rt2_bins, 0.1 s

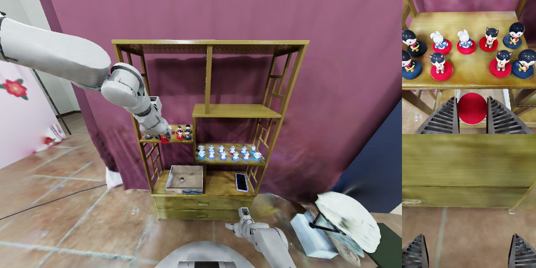R 427 -204 -71, 50 4 -86, 3 -100 -4, 119. L 544 207 497, 62 -1 -79, -2 -100 0, 42. Base. Camera 32 25 784, 89 0 -45, 0 -100 1

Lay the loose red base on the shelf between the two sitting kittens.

0 128 128 128 128 128 128 2 133 128 129 128 121 128 174 128 128 128
